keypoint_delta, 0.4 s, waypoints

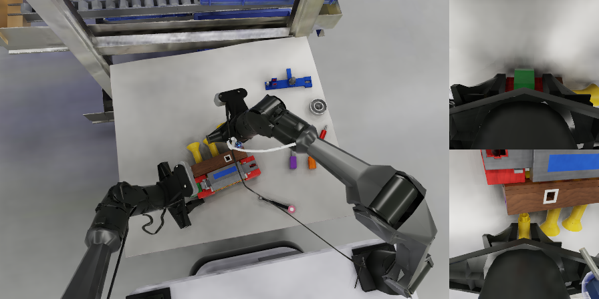R 15 724 242, -32 94 12, -89 -26 -36, 17. L -73 729 97, 57 79 22, -39 2 92, 50. Camera 750, 1 96 27, 100 -1 0

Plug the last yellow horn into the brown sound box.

R502500493483496494514504506 L500500500517499460484501538
